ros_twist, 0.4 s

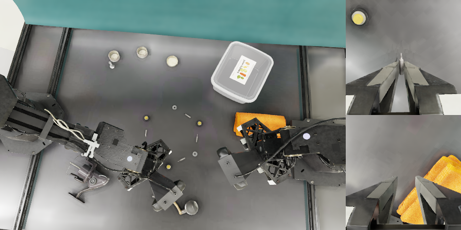R -38 -220 119, 0 0 -100, 85 53 0, 19. L -98 64 44, 0 0 -100, -74 67 0, 3. Camera -118 -21 722, 26 4 -96, 10 -99 -1

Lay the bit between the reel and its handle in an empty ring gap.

right_twist: {linear: {x: 0.000, y: 0.000, z: 0.000}, angular: {x: 0.00, y: 0.00, z: 0.00}}
right_gripper: {position: 0.020}
left_twist: {linear: {x: 0.032, y: -0.018, z: -0.025}, angular: {x: 0.00, y: -0.01, z: 0.38}}
left_gripper: {position: 0.000}
